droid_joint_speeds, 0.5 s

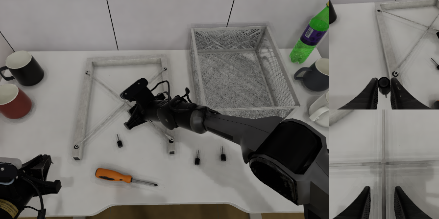R joints 42 123 -84 6 9 -9, 408 86 39, 49 52 -70, 72 -69 0, 23. L joints -15 29 -9 24 14 -26, 214 281 127, 86 -10 -50, -11 -99 0, 13. Camera 20 4 643, 54 -1 -84, -3 -100 0

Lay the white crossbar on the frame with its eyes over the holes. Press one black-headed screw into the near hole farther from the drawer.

[0.00, -0.17, 0.01, -0.09, 0.18, 0.07, 0.76, -0.01, 0.28, -0.05, 0.03, -0.25, -0.01, 1.00]
